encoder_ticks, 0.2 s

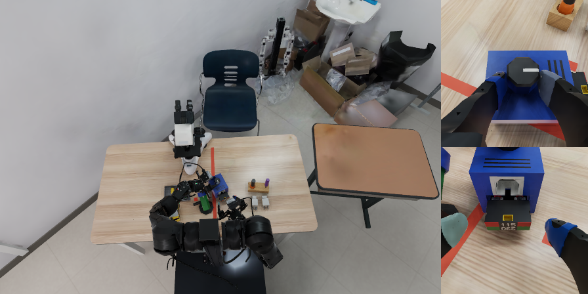R joints -12 17 -32 77 12 -8 23, 259 -60 60, 85 37 -38, 41 -91 1, 80. L joints -40 -20 66 47 -28 -31 -13, 358 -11 93, 36 -81 -47, -91 -41 0, 30. Camera -182 -38 1380, 51 0 -86, -4 -100 -2
1909,2246,1686,2921,2190,1960,2309,80,1595,1821,2805,2585,1731,1693,1905,30

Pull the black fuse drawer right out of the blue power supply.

1923,2237,1680,2892,2187,1963,2328,80,1595,1821,2805,2585,1731,1693,1905,0
